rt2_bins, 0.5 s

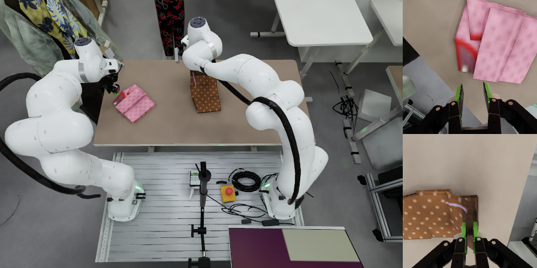R 613 19 138, 14 2 -99, 99 9 14, 12. L 471 479 119, 1 0 -100, -46 -89 0, 39. Camera -258 16 1129, 43 -1 -90, -1 -100 1

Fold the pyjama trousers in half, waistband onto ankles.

0 149 130 78 128 128 128 255 128 128 128 128 128 128 141
